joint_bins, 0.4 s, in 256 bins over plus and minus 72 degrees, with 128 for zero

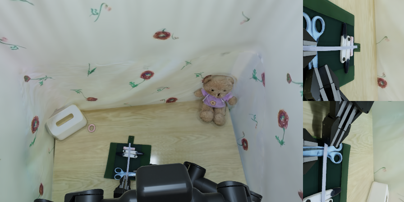R joints 1 -32 56 -103 -2 3 27, 186 98 26, 6 92 -39, 100 -7 0, 17. L joints -4 57 -97 -111 25 -30 72, 161 154 33, 87 -13 -47, -15 -99 1, 10. Camera 9 30 1366, 40 -2 -92, -5 -100 0

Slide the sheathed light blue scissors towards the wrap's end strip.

129 127 128 127 129 129 127 69 128 128 129 129 128 128 128 0
